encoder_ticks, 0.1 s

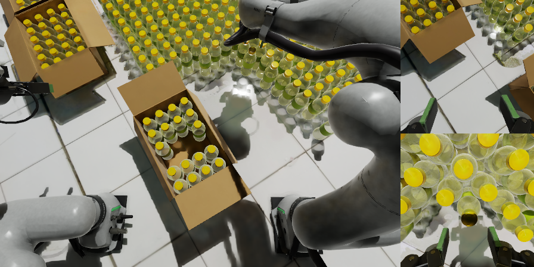R joints 5 24 11 -97 -5 121 39, 647 -224 216, 1 1 -100, -34 -94 -1, 59. L joints 5 -63 7 -161 2 127 10, 349 446 403, 48 1 -88, 1 -100 0, 91. Camera 59 -45 929, 28 4 -96, 1 -100 -4
2100,2324,2171,948,1995,3430,2486,59,2101,1332,2125,219,2076,3490,2160,91

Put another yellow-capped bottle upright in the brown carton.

2100,2339,2171,962,1989,3419,2473,60,2101,1332,2125,219,2076,3490,2160,91
